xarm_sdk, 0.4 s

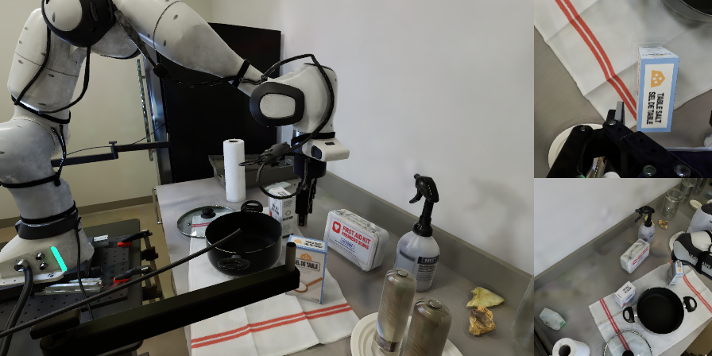R 578 -311 234, -5 -1 -100, 67 74 -4, 77. Camera 258 -797 564, 38 85 -36, 91 -41 0
arm.set_servo_cartesian([578.3, -310.8, 234.5, -177.6, -1.5, 138.0])
arm.set_gripper_position(732)

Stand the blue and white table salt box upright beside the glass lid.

arm.set_servo_cartesian([585.2, -314.8, 207.5, -179.7, -1.0, 137.8])
arm.set_gripper_position(734)
